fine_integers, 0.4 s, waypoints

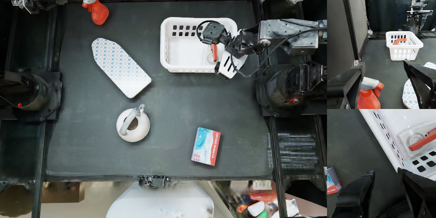R 47 -206 153, 6 23 -97, 86 -50 -6, 34. L 289 289 221, 3 -100 0, -100 -3 1, 63. Camera -225 -19 806, 20 0 -98, -1 -100 0
4670,-20641,15291,-25760,-14666,-2468,3380,28927,28887,22101,12416,-11859,12212,6260

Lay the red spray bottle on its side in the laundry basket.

524,-20049,13667,-21222,-19672,-3368,3394,33392,30893,10256,12498,-11777,12347,6260
